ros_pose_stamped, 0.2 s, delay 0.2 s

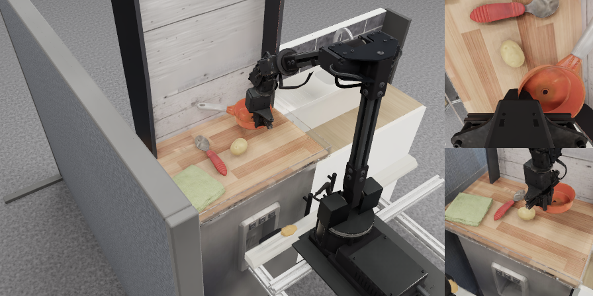R 291 -32 75, 13 -3 -99, 96 -24 14, 4. Camera -285 444 701, 61 -40 -69, -55 -84 0
pose: {position: {x: 0.2910, y: -0.0324, z: 0.0745}, orientation: {x: 0.785, y: 0.616, z: 0.044, w: 0.052}}
gripper: {position: 0.0045}

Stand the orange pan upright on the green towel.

pose: {position: {x: 0.2609, y: 0.0366, z: 0.0823}, orientation: {x: 0.917, y: 0.392, z: 0.030, w: 0.065}}
gripper: {position: 0.0000}
